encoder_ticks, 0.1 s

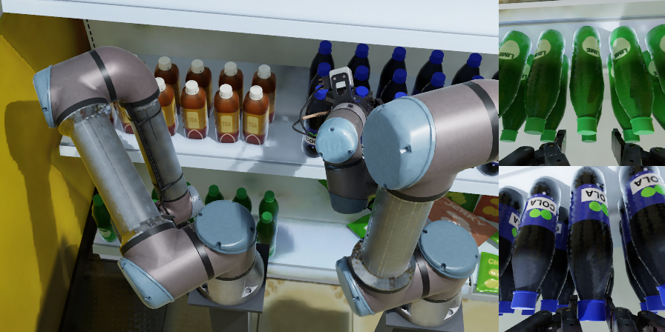R joints 115 -88 153 -209 -123 22, 389 -47 724, 85 -22 -48, 25 97 0, 32. L joints 128 -18 131 -72 124 -153, 285 408 252, 84 -7 -55, 7 100 -1, 54. Camera -579 100 1792, 57 6 -82, 11 -99 0
3353,1050,3786,-334,648,2300,32,3500,1847,3543,1227,3454,304,54

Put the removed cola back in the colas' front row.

3349,1091,3786,-383,647,2294,0,3500,1847,3543,1227,3454,304,54
